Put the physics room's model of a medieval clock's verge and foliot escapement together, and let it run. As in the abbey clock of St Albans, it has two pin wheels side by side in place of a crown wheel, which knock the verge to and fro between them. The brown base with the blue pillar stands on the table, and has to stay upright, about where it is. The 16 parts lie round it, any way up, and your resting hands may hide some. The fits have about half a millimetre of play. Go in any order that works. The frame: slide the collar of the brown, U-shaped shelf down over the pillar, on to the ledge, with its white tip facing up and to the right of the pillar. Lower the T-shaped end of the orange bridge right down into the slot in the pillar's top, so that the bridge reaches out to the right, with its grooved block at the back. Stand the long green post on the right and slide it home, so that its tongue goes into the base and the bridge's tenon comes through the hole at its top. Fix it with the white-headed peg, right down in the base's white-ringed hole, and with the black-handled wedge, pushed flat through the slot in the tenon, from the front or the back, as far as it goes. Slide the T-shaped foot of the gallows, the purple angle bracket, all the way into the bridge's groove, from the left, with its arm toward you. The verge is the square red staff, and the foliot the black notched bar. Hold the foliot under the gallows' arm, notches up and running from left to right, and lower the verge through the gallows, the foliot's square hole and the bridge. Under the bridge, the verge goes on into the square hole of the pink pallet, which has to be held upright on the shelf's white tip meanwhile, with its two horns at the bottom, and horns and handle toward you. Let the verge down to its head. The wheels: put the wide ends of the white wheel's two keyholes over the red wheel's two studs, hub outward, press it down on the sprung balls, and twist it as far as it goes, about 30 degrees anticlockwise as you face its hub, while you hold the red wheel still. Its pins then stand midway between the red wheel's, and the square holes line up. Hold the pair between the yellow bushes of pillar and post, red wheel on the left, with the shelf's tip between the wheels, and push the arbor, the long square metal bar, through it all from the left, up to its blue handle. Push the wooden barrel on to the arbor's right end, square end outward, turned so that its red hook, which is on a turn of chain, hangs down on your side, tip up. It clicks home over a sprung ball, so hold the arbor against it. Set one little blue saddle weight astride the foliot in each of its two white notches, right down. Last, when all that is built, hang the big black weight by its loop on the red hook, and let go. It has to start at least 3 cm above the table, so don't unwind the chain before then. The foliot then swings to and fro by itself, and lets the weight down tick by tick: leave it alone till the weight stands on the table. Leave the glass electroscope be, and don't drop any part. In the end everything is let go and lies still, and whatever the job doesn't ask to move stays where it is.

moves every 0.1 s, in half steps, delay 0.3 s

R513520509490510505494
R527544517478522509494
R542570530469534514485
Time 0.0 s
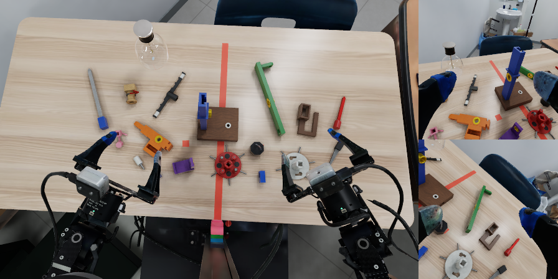C578 R547634278469531590579456542093e573606180 L465628278541505591591495459092e430604182

R550582537463540518488
R554588543461544520482
R557590547459546520487
R555592549457548520481
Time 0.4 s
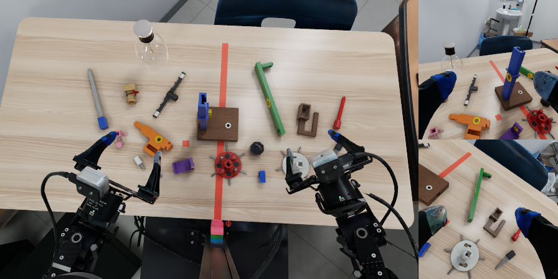C578 R553644282482545587589469535080e571611184 L465628278541505591591495459092e430604182

R555590551459548520487
R551584549461546520482
R548580546461542518488
R538564538469534516488
